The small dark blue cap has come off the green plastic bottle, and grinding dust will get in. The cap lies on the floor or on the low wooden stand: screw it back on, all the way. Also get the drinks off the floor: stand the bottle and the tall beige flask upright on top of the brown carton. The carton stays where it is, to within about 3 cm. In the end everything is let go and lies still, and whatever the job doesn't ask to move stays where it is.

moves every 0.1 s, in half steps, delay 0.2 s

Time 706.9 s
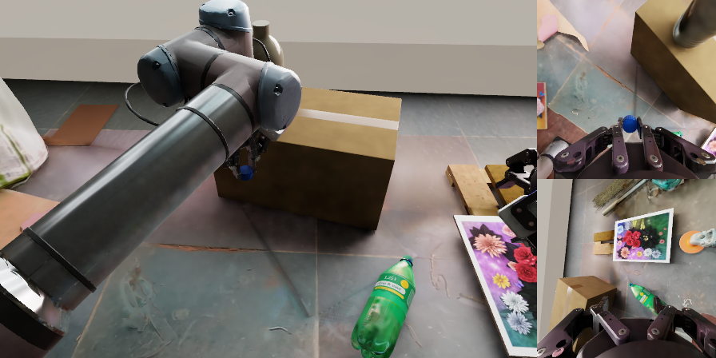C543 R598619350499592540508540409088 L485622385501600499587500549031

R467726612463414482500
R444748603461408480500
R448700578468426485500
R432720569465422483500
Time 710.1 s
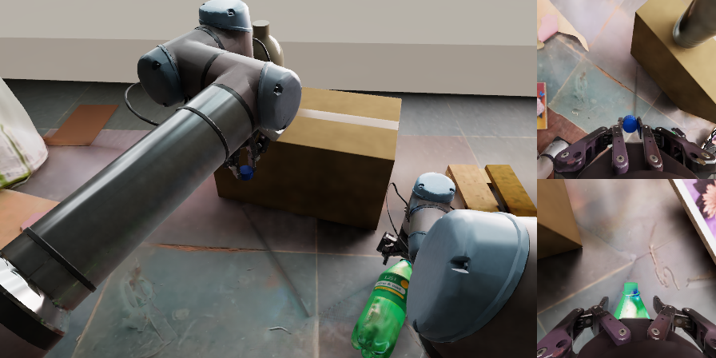C543 R581707376500600500583500445088 L485622385501600499587500549031

hold
hold
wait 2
R500498500502498500460
R500498500502498500460
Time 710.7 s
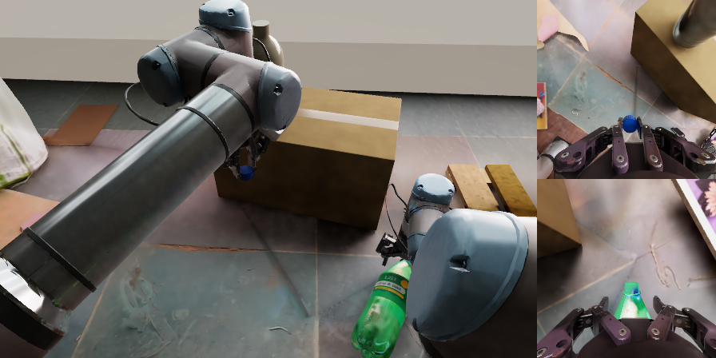C543 R581707376500600500584500445088 L485622385501600499587500549031

R500498500500498500460
hold
R502496500500500500460
R502498500500500500460
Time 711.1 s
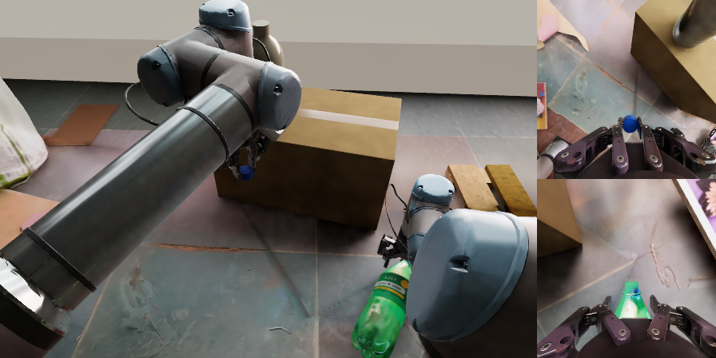C543 R581707376500600500584500446063 L485622385501600499587500549031

R502498501500500500460
R500498502500500500460
R500498502500502500460
hold
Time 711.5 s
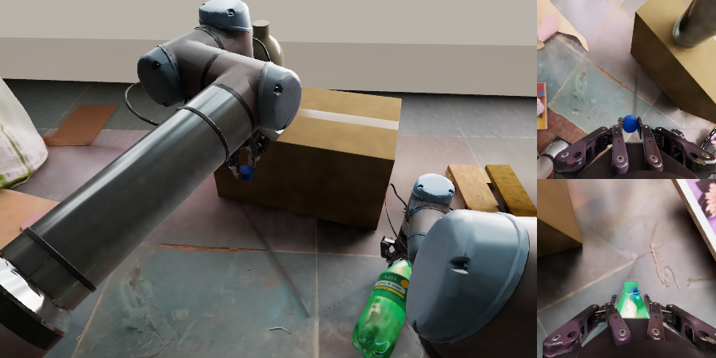C543 R581707376500600500584500446056 L485622385501600499587500549031

R500494500
R500490500
R483468506506496501490
R464444512513492501490
R439428522523486501490
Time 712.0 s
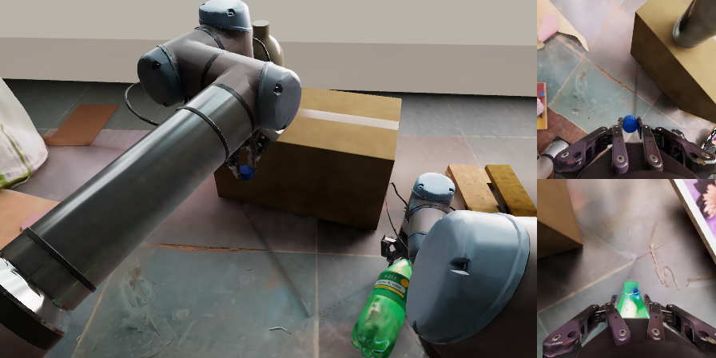C543 R581706376500600500584500445056 L485622385501600499587500549031

R420418529531482501490
R402410537541478501490
R389402542547474499490
R385402543553470500490
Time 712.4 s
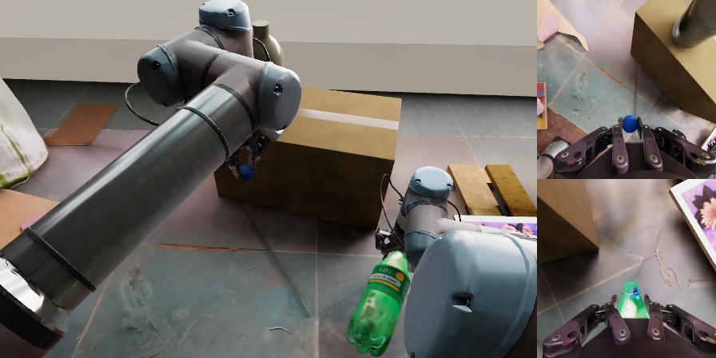C543 R574697379500599510587505450056 L485622385501600499587500549031

R385404543555468499490
R384404541557468499490
R386404541557468499490
R386404541558468501490
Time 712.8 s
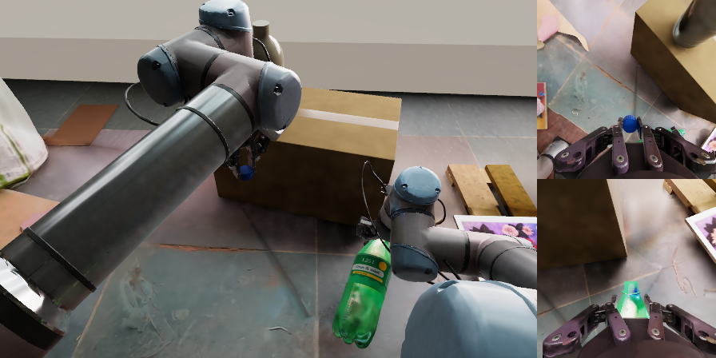C543 R560685385497595532592515463056 L485622385501600499587500549031

R388406538558468501490
R392408537558468501490
R394410537560468501490
R399414534559468499490
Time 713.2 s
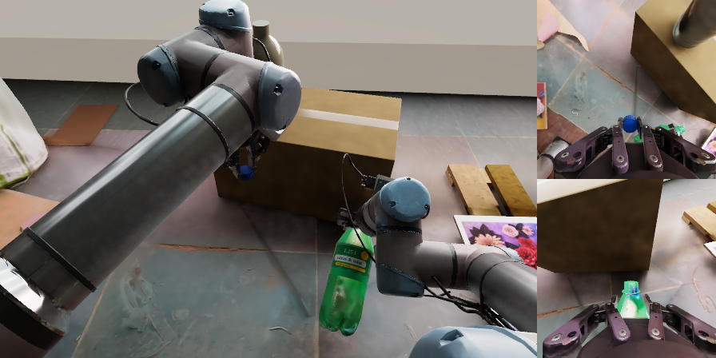C543 R547674390492584553596522480056 L485622385501600499587500549031

R403418533559468499490
R408426529557468499490
R414430528557468499490
R421438524557466499490
